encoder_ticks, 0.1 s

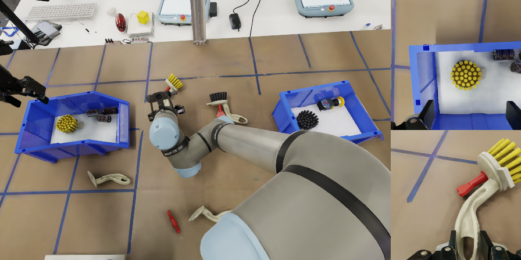R joints 125 -42 94 -185 -106 16, 627 134 21, 69 14 -71, 21 -98 2, 31. L joints -63 -100 -97 -71 91 23, 555 510 212, 2 1 -100, 8 -100 -1, 84. Camera 227 -10 687, 41 4 -91, -2 -100 -6
3466,1575,3114,-57,840,2225,31,1334,911,945,1236,3078,2306,84

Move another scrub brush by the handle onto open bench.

3466,1565,3116,-45,840,2225,0,1333,913,941,1238,3078,2327,44
